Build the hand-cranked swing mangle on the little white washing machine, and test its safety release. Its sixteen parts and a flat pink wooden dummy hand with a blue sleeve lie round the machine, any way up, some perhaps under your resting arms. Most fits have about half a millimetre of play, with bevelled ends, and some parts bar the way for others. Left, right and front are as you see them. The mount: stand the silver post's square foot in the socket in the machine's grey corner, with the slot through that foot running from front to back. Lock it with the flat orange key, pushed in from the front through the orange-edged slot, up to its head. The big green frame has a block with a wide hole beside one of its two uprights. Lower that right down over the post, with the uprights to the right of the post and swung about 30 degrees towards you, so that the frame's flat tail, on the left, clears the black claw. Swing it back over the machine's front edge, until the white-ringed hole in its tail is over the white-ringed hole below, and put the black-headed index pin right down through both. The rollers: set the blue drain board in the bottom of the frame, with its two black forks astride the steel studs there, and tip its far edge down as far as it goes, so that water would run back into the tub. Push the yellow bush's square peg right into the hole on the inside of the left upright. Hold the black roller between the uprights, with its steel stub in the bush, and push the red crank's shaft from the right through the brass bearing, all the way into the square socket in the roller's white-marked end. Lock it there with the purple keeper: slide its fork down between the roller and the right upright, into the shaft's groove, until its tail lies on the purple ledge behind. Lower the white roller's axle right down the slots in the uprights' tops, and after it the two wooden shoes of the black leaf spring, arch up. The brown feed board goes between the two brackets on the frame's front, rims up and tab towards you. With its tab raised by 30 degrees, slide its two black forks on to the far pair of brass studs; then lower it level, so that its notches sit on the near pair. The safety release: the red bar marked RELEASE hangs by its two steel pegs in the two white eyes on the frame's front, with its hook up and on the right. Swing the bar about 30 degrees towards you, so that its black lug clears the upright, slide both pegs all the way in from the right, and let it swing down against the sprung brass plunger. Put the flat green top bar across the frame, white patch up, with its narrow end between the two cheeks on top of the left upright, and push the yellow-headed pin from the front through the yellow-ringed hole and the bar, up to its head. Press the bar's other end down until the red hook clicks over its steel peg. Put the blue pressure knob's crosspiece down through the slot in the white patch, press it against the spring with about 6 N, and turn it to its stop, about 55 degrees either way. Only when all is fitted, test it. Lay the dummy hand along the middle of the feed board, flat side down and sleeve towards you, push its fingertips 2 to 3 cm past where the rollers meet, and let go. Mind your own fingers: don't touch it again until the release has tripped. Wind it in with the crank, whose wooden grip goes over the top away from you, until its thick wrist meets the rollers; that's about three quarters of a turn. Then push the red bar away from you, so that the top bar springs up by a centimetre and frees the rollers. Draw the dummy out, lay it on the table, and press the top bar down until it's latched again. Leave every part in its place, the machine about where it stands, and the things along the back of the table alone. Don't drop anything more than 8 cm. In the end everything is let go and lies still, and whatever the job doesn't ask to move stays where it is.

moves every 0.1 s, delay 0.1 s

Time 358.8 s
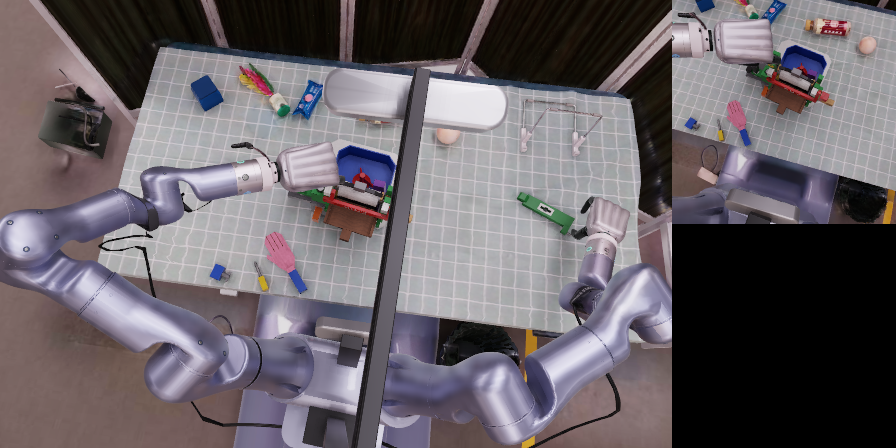C573 R646769333467590528547490588045e614670270 L491715335519598499597481517018e403641281

R505531518491509502500 L464494503499487494500e483502470
R504531518491509502500 L464495503500487494500e485502471
R500518511495505501500 L464495503500488494500
R496507504 L464495502499488494500
L464496503500488494500
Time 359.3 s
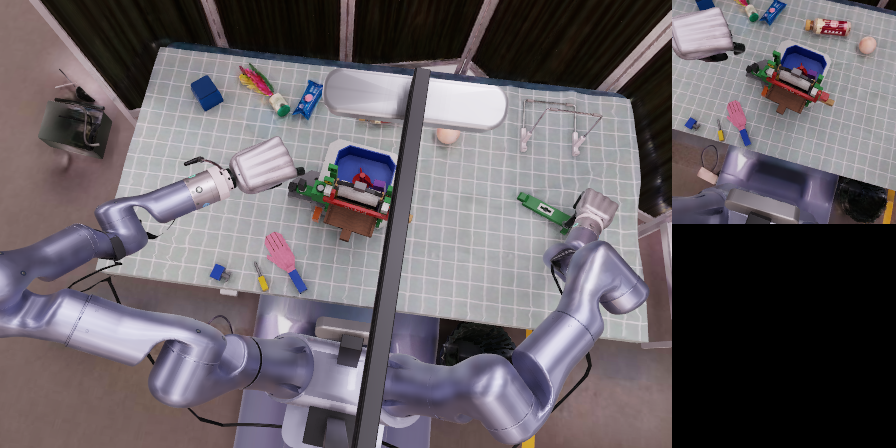C573 R648779339469592522557499582045e607677279 L474713336528596503590472535018e397640268

L464497502500488494500
L463498502500488494500
L463499503500488495500e494505479
L463500503500488495500e493507480
L464500502500488494500
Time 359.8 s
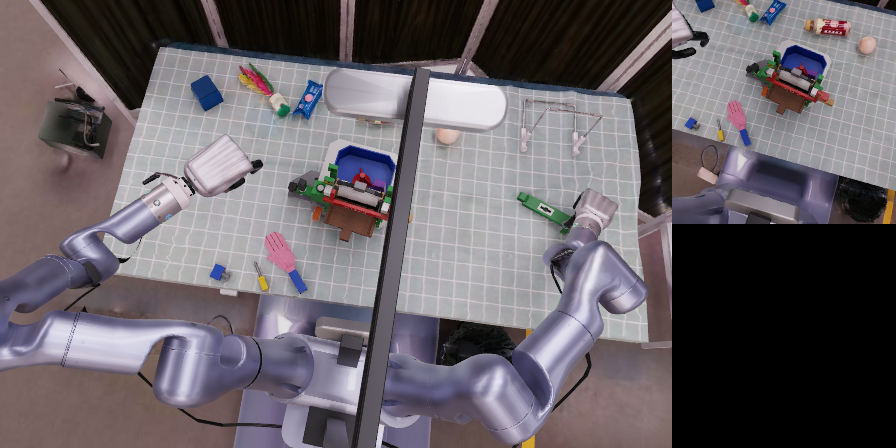C573 R648780339469592522557499582045e607677279 L456712337536593510577464553018e395640258

L465501502500488494500
L464502502500488494500
L463503502500487494500
L464503502500487494500
L464503502500488494500
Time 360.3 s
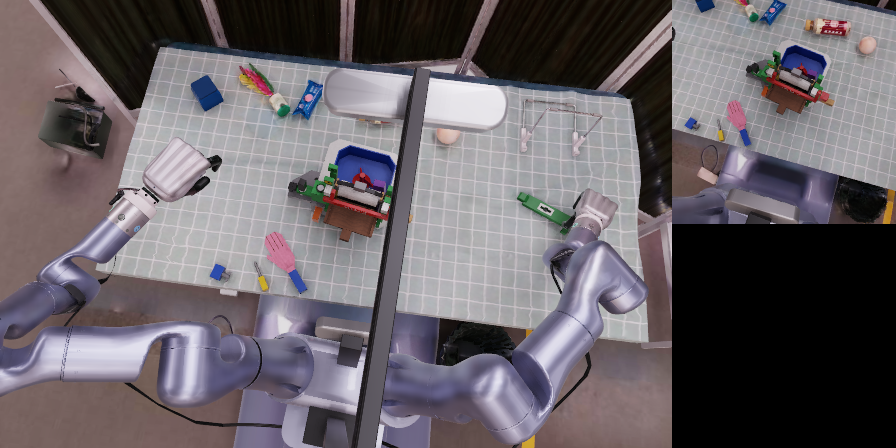C573 R648780339469592522557500582045e607677279 L438712337543589518560457567018e393644251

L464504502500488494500
L464505502500488495500
L464506502500488494500e495515484
L464506502500488494500e495517484
L464507501500488495500
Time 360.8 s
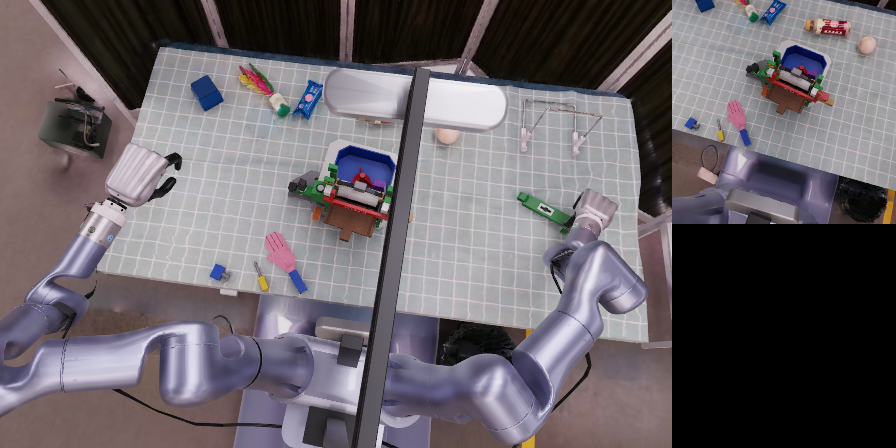C573 R648780339469592522557500582045e607677279 L420715338547584527541452578018e391650245

L464507502500488494500
L464508502501488494500
L466509501500488495500
L478506500500492496500
L482506501500494497500
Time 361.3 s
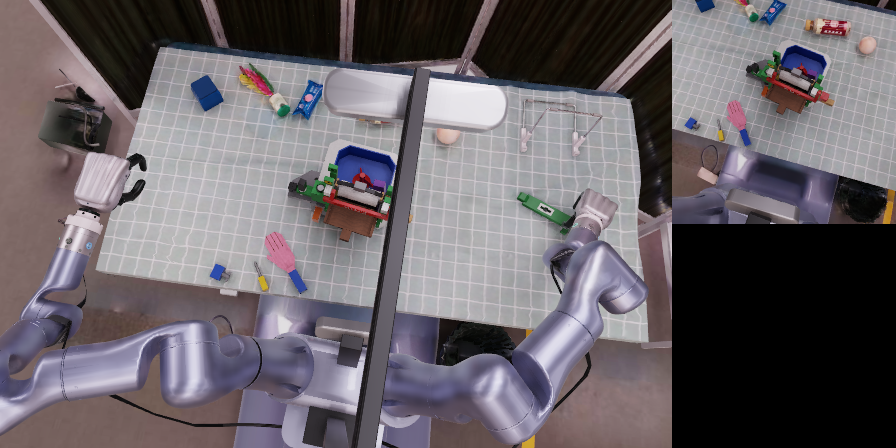C573 R648780339469592522557500582045e607677279 L403719339548580537520449584018e389656241

L483507501500494497500
L483506501500494497500
L486505500500496498500
L488505500500496499500
L491504500500497499500
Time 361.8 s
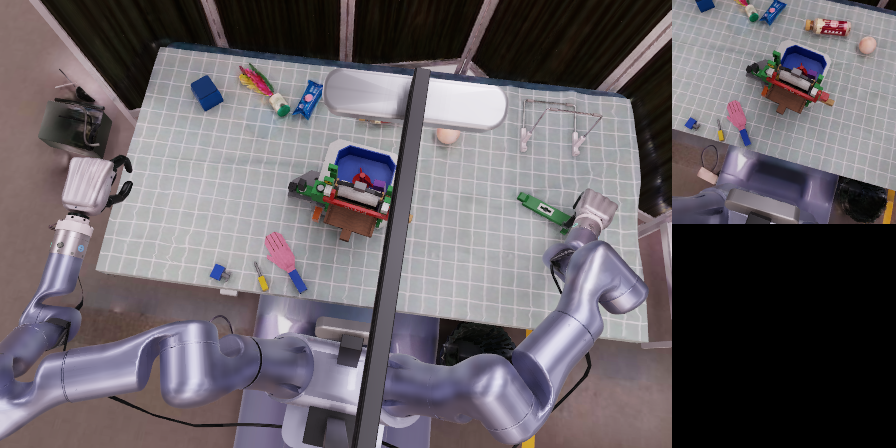C573 R648780339469592522557500582045e607677279 L396721339548578541511449585018e389660240

L492504500500497498500
L491503500500497499500e500507495
L492503500500497499500
L492503500
L495502500500498499500
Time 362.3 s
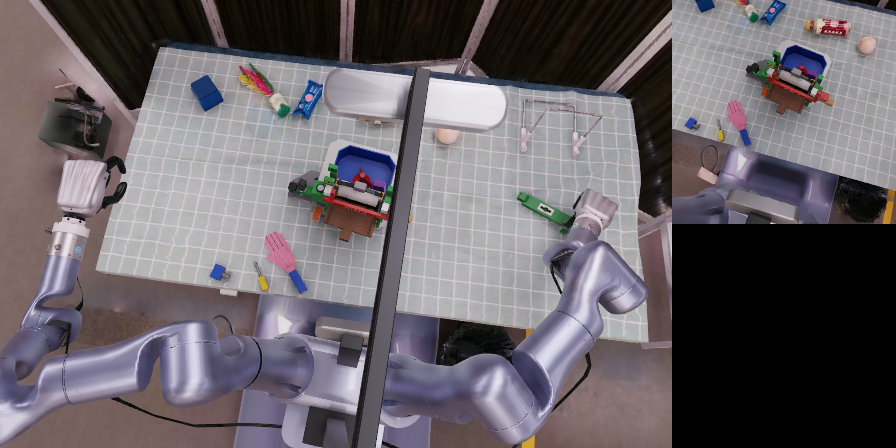C573 R648780339469592522557500582045e607677279 L392723339547577543506449586018e388662239

L498501500
hold
L498500500
L498500500
L498500500
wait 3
R497507502
R495513504
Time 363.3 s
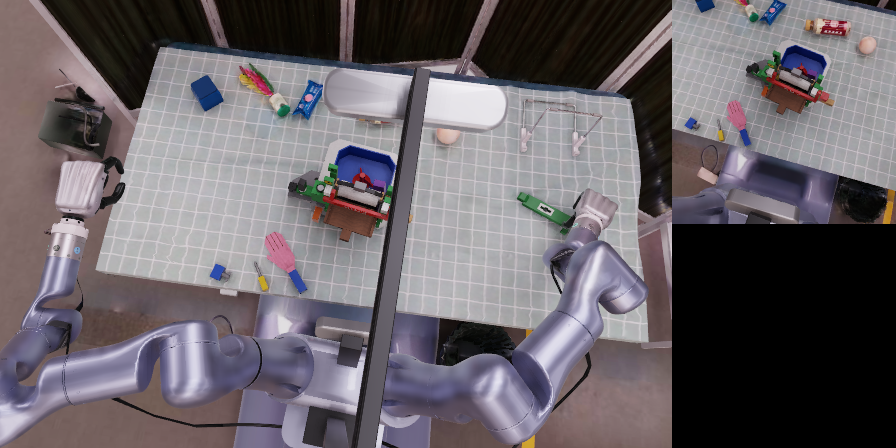C573 R648780339469592522557499582045e607678279 L391723339547577543505449586018e388663238

R494514503
R496511502
R497509502
R497508502
R497507502
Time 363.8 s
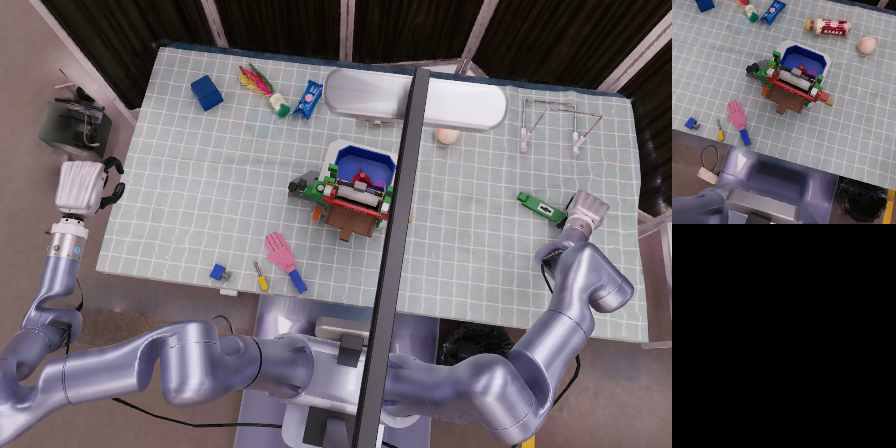C573 R647786340469593522557500582045e605683280 L391723339547577543505449586018e388663238

R498504501
R498504501
R498505502
R497507502
R497504501
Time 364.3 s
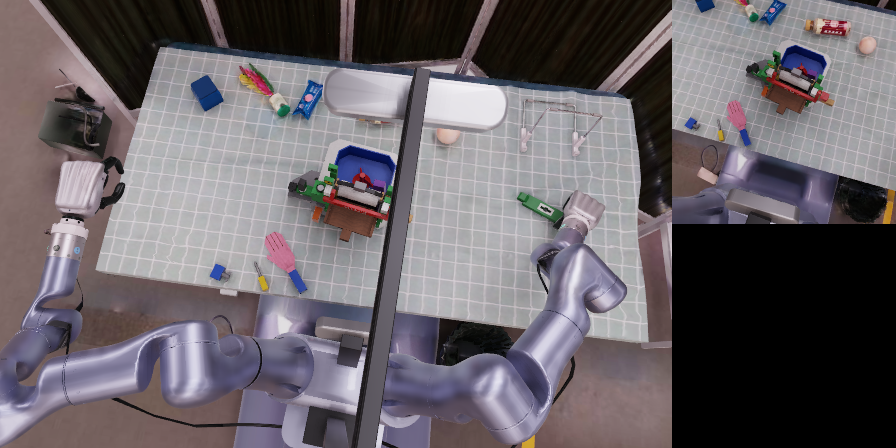C573 R646788341469593522557500582045e604686280 L391723339547577543505449586018e388663238

R499501501
R500500501501500500461
R500500501501500500461
R499500500500500500484
R499500501500500500484
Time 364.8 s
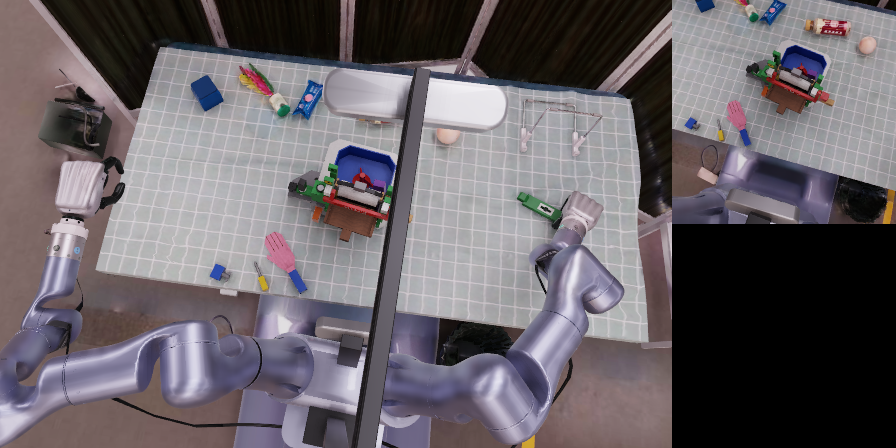C573 R645789341469592522557499582031e604687280 L391723339547577543505449586018e388663238

R499500501500500500484
hold
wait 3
R499485500
R500470500
R494456510501499499490
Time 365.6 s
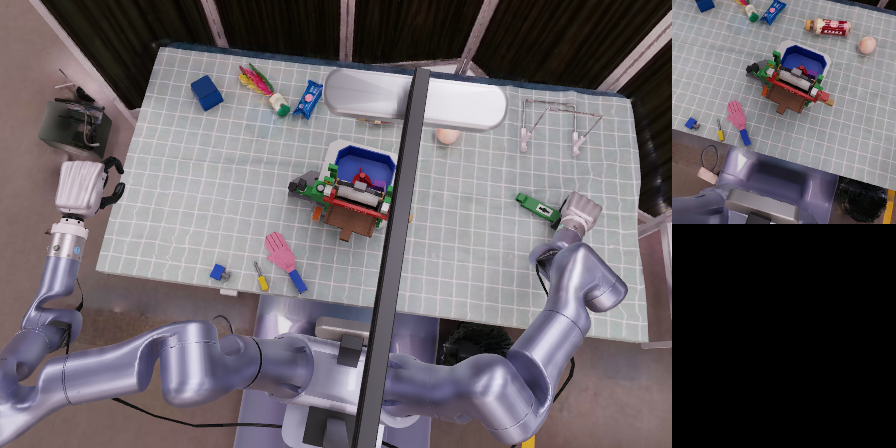C573 R644785340468592521557501582031e604681281 L391723339547577543505449586018e388663238

R485452517502497500490
R468457519502495501490
R461462517502496500490
R460471513501496501490
R467476510501497501490
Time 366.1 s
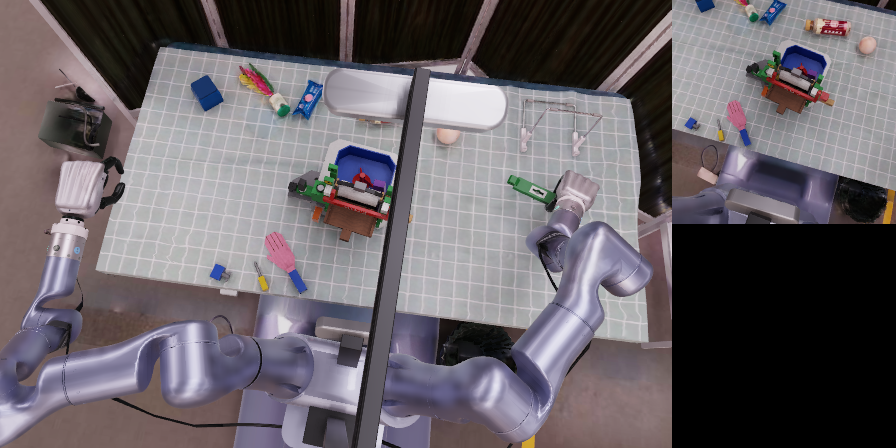C573 R631768346466592520551500586031e601664284 L391723339547577543505449586018e388663238

R471478507501498500490
R480485506
R479486505502498500490
R474484503501498500490
R467481505501497501490
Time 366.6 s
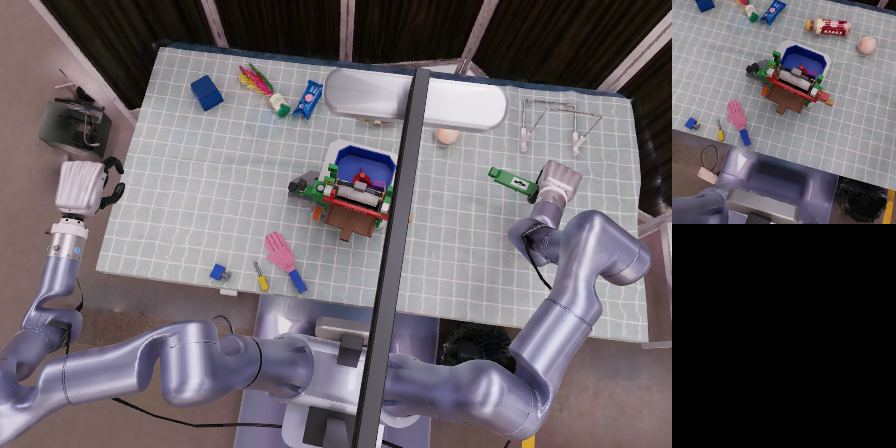C573 R617760348465592519548500588031e596656287 L391723339547577543505449586018e388663238

R479485504
R480486502
R474485501501499500490
R465482504501497501490
R479487502
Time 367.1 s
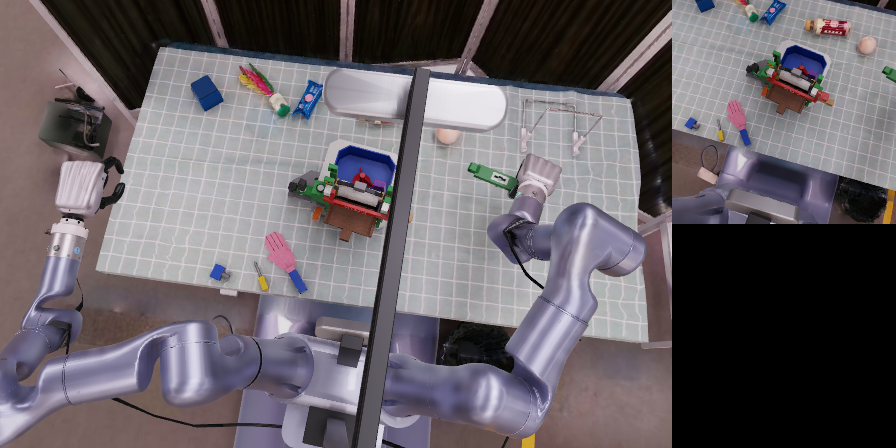C573 R601752349463591517545501590031e589649288 L391723339547577543505449586018e388663238

R479487502501499500490
R474486499501499500490
R464483501502497501490
R478488501
R478489500501498500490
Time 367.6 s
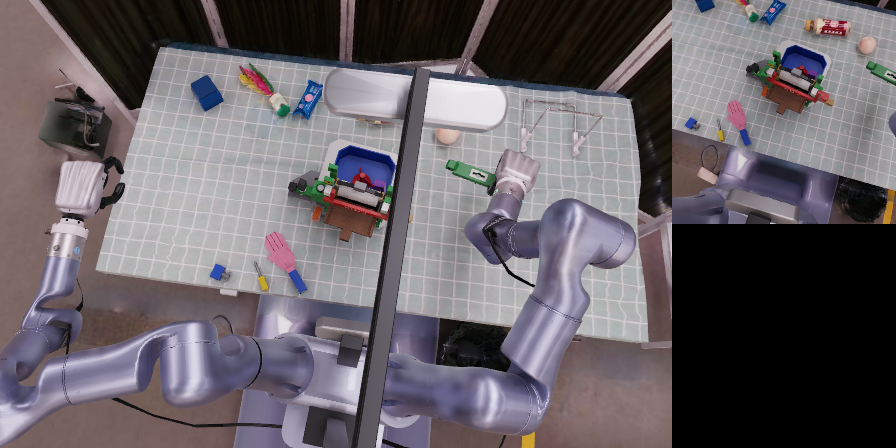C573 R590747349462591517542501591031e584644289 L391723339547577543505449586018e388663238

R473487499
R465484500501498500490
R477489500
R477490498500498500490
R472488496500498500490
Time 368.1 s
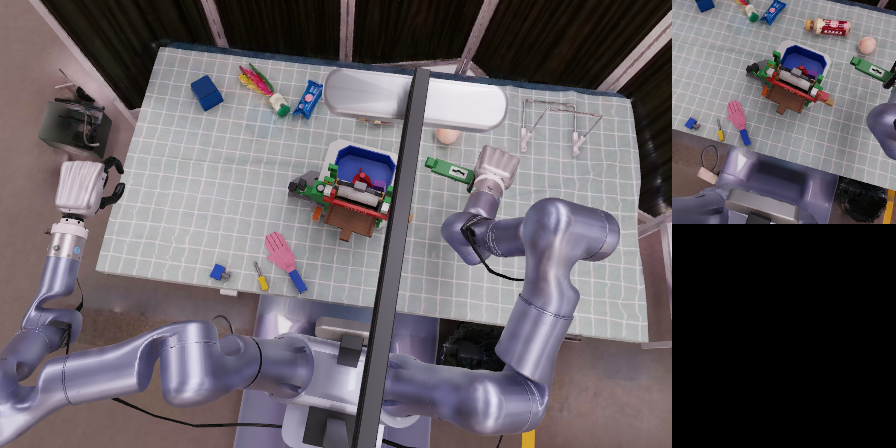C573 R577742347462591516540501592031e576640289 L391723339547577543505449586018e388663238

R463485498501497501490
R478490499
R478491498
R473488496501499500490
R463486497501497501490
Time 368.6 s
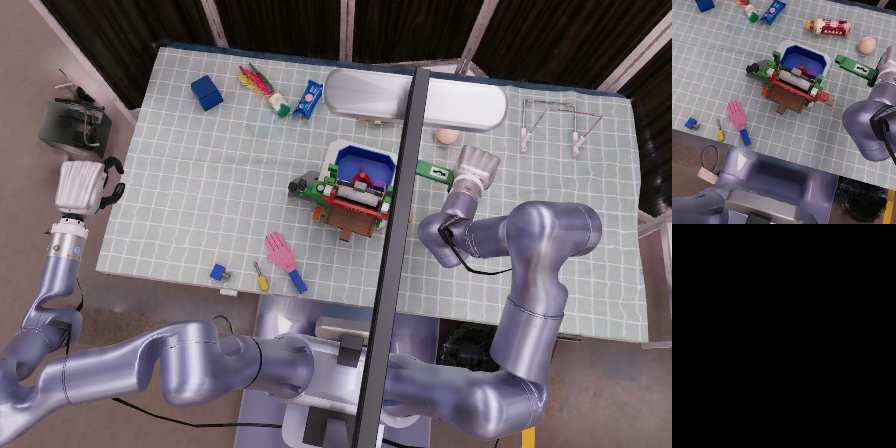C573 R564737346461591516538500593031e569637289 L391723339547577543505449586018e388663238

R477491498
R477491498501499501490
R472488496501499500490
R464486495501497501490
R477490497
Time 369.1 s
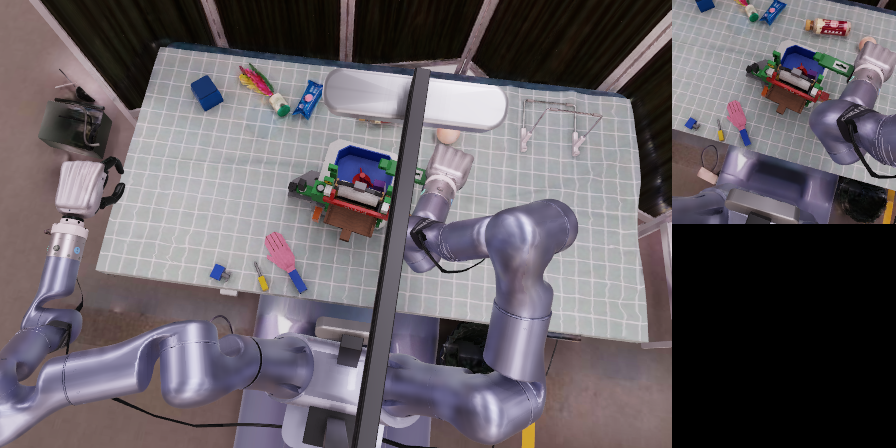C573 R549732343459590514535501594031e561634288 L391723339547577543505449586018e388663238

R478491497
R472489496501499500490
R465488496
R477491497
R481493498500499500490
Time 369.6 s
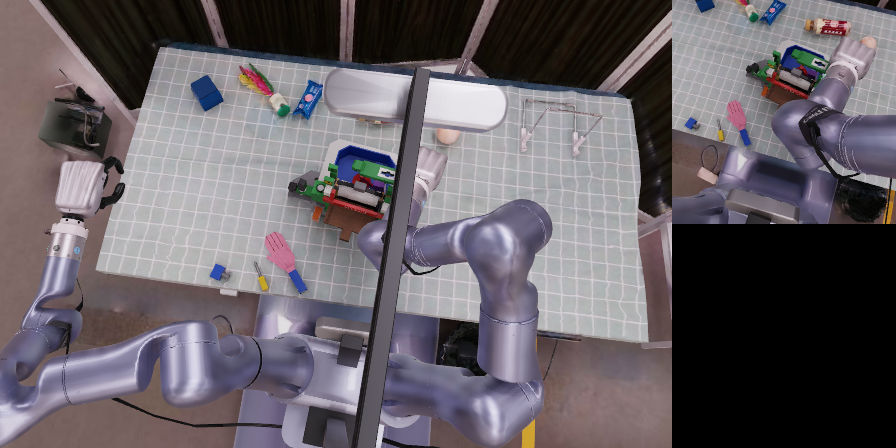C573 R536727341458590514532500595031e553633286 L391723339547577543505449586018e388663238

R482493498
R482493498
R486495498501499501490
R489496499
R491496499
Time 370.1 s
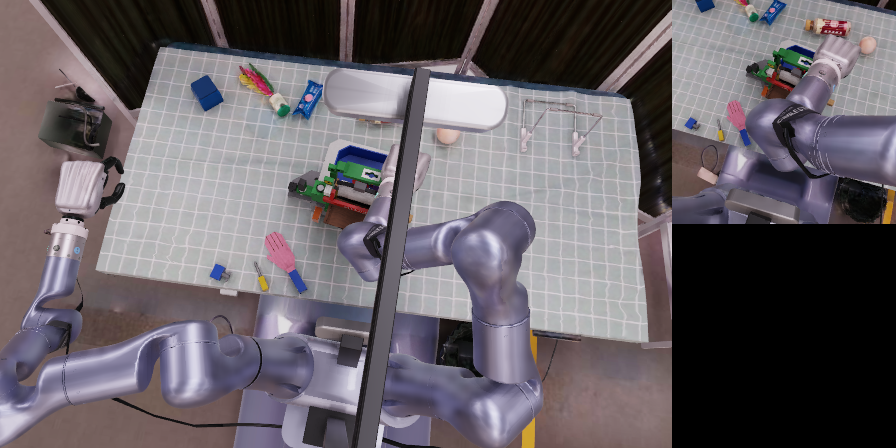C573 R528725339458590513531501595031e549632285 L391723339547577543505449586018e388663238

R493497500
R493497500
R493497500
R493497499
R495497499
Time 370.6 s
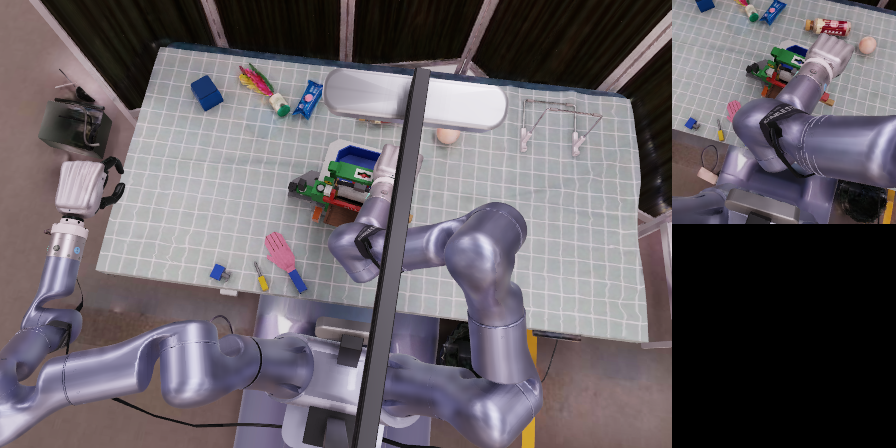C573 R524724339458590513531500595031e546633285 L391723339547577543505449586018e388663238

R498498500
hold
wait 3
R500502501
R500505501500499499490
R501507500
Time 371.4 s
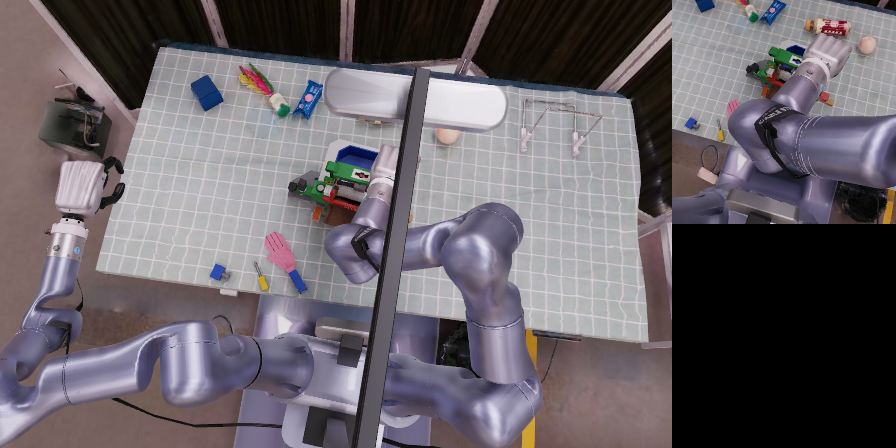C573 R523724339458590513530500595031e546633285 L391723339547577543505449586019e388663238

R501507500
R501508500
R501506500
R501506500
R501507500
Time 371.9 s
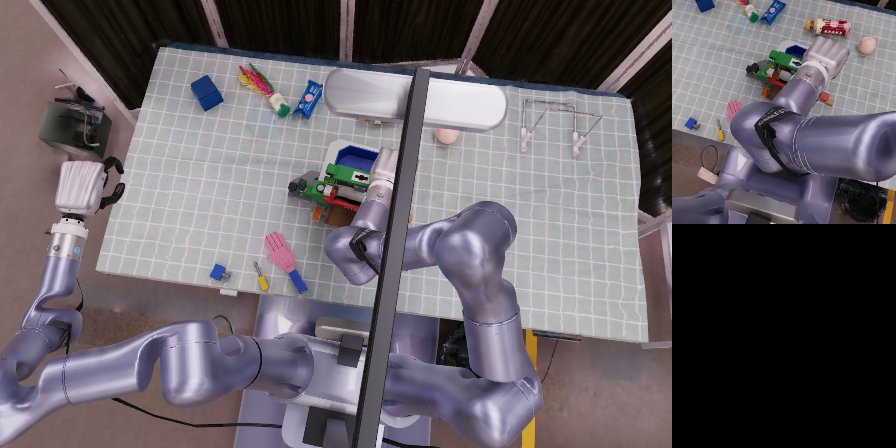C573 R523727339458590513530500595031e544635286 L391723339547577543505449586019e388663238

R501506500
R501504500
R500504500
R501505500
R501506500
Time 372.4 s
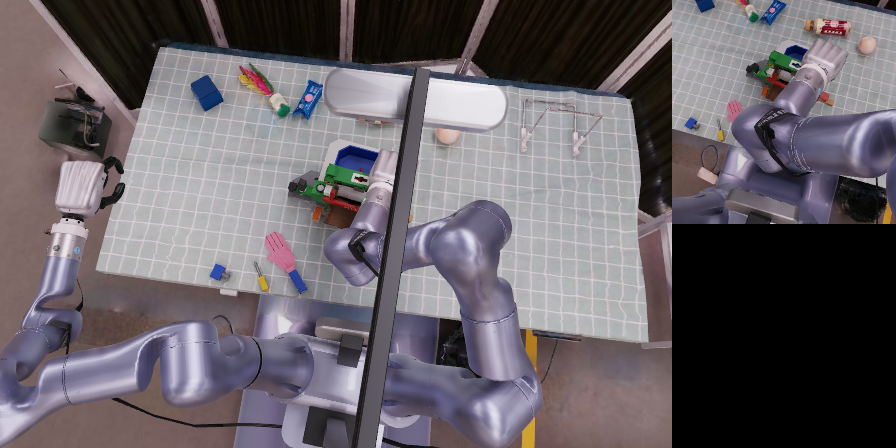C573 R523729339458590513530500595031e543637287 L391723339547577543505449586019e388663238

R501507500
R500507500
R500507500
R500507500
R500504500
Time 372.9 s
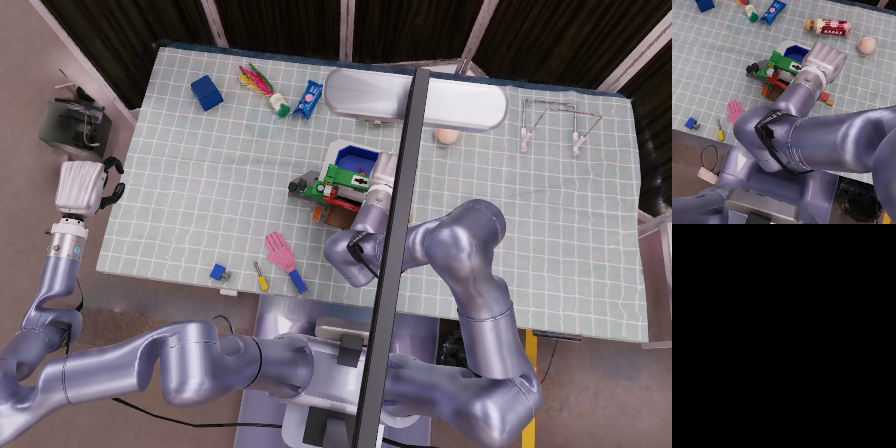C573 R523732339458590513530500595031e543639288 L391723339547577543505449586019e388663238

hold
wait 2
R499501500
R498502501
R498501501
hold
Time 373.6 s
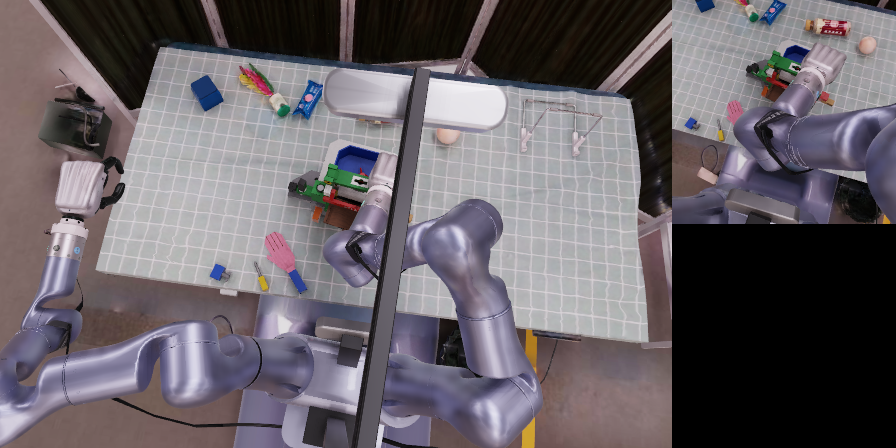C573 R523733339459590513530500595031e542639289 L391723339547577543505449586019e388663238

hold
hold
hold
R499500500500500500516
R499500500500500500516
R499500500500500500511
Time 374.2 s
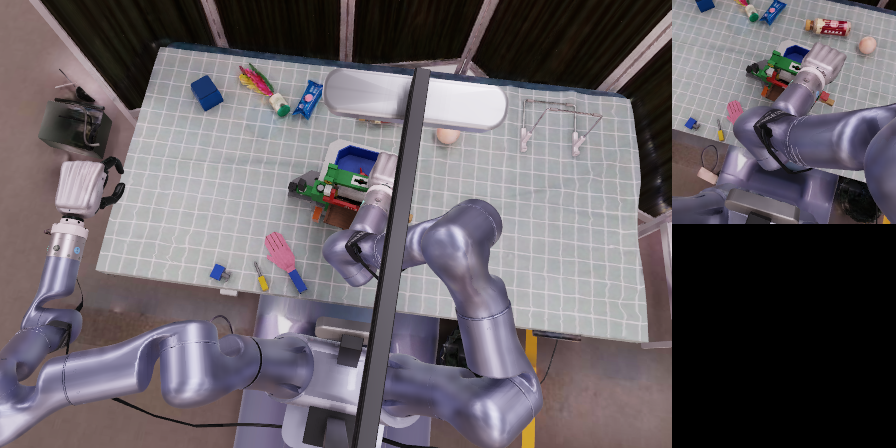C573 R523733339459590513530500595033e542640289 L391723339547577543505449586019e388663238

hold
hold
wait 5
R500491500
R500483500
R505477499497497498468
